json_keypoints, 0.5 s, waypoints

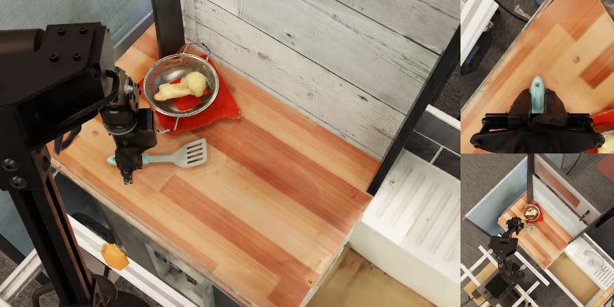R 187 155 13, 1 1 -100, 76 65 1, 17. Camera 0 -132 660, 36 26 -89, 59 -81 0
{"arm": {"points": [186.7, 153.5, 132.7, 173.3, 142.4, 12.5, 201.6, 166.8, 12.9]}}

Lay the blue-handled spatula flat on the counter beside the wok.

{"arm": {"points": [183.7, 155.0, 150.7, 177.1, 148.5, 30.7, 192.2, 161.6, 30.8]}}
